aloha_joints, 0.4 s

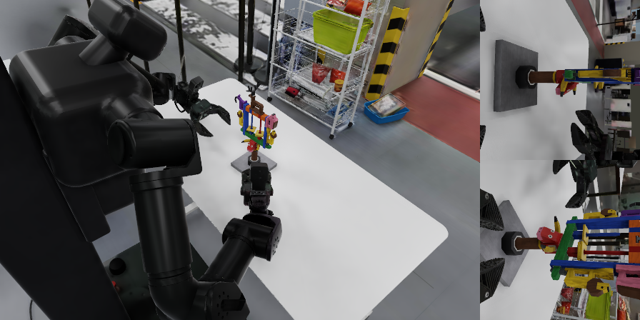R joints 18 -41 19 -113 -21 0 21, 382 -81 102, 60 75 -27, 78 -62 0, 32. L joints -49 53 -93 -61 61 -39 -52, 434 170 75, 17 -94 -31, -98 -17 0, 94. Camera -163 -689 924, 45 57 -69, 79 -61 1
[-0.856, 0.922, -1.629, -1.070, 1.062, -0.686, -0.913, 1.00, 0.307, -0.712, 0.327, -1.980, -0.374, 0.004, 0.374, 0.34]

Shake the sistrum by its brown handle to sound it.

done
